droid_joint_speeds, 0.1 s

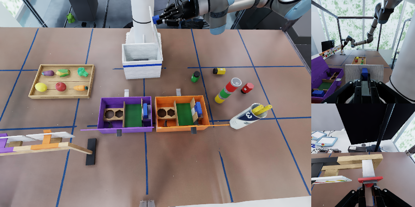R joints 81 -79 67 -29 116 38, 702 -767 198, 59 0 -81, 0 -100 0, 20. L joints -15 -95 -124 -168 -101 -7, 209 75 353, 2 -94 -34, -100 -2 0, 19. Camera 850 -8 793, -43 7 -90, 7 100 5

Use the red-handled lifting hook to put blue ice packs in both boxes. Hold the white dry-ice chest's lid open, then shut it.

[-0.01, 0.01, -0.03, 0.02, -0.01, 0.01, 0.99, 0.00, 0.00, 0.00, 0.00, 0.00, 0.00, 1.00]
